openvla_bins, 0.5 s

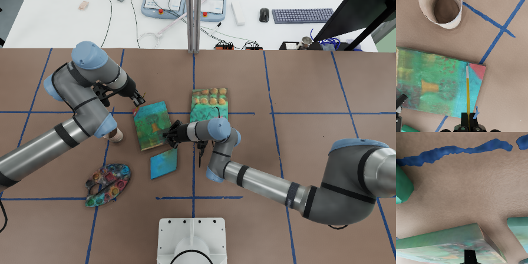R -146 16 837, -75 10 65, -17 93 -34, 0. L -244 -137 791, 17 23 96, -51 -82 28, 5. Camera 829, 2 -34 -94

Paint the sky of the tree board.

128 128 128 128 128 128 1 134 127 134 128 128 128 0
